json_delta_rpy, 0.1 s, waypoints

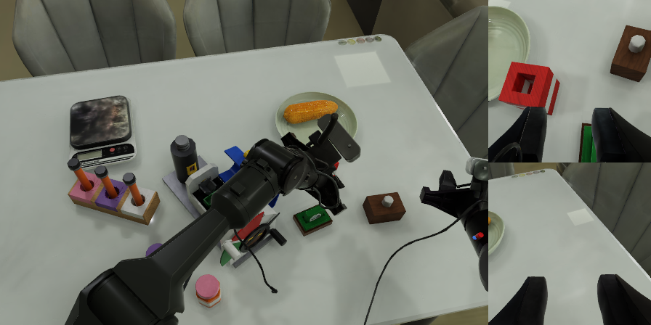R 313 -414 175, 83 -32 -45, -36 -93 -1, 34. L 386 -204 143, 37 -56 -74, -91 -36 -19, 29. Camera 13 7 743, 57 -9 -82, -16 -99 0

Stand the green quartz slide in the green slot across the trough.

{"right": {"position": {"x": 3.3, "y": 1.1, "z": 6.1}, "rotation": {"roll": -0.5, "pitch": -1.4, "yaw": 0.5}, "grip": 0.36}, "left": {"position": {"x": -21.7, "y": 3.7, "z": -56.3}, "rotation": {"roll": 6.8, "pitch": 13.0, "yaw": -4.6}, "grip": 0.31}}
